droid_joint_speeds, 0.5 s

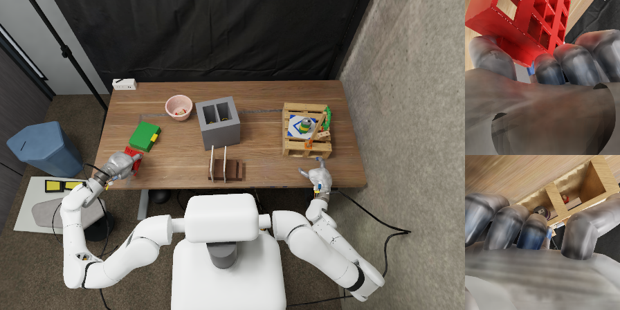R joints -114 -48 11 -119 10 -7 -42, 387 -424 90, 72 44 -53, -45 88 12, 95, tips -57 -118 216, -67 -232 217, -19 -163 137, 1 -167 131, 22 -172 125. L joints 94 49 -39 -98 67 -50 19, 407 423 162, 44 -7 -89, 82 -37 43, 54, tips -47 132 216, -49 207 218, -11 152 136, 10 155 132, 31 158 127. Camera -188 -30 1350, 46 -1 -89, -4 -100 -1

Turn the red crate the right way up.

[0.00, 0.00, 0.00, 0.00, 0.00, 0.00, 0.00, 0.00, 0.000, 0.000, 0.000, 0.000, 0.000, 0.000, 0.000, 0.000, 0.000, 0.000, 0.000, 0.000, 0.000, 0.000, 0.000, -0.04, -0.16, 0.15, 0.02, -0.70, 0.06, -0.32, 0.90, 0.000, 0.000, 0.000, 0.000, 0.000, 0.000, 0.000, 0.000, 0.000, 0.000, 0.000, 0.000, 0.000, 0.000, 0.000]
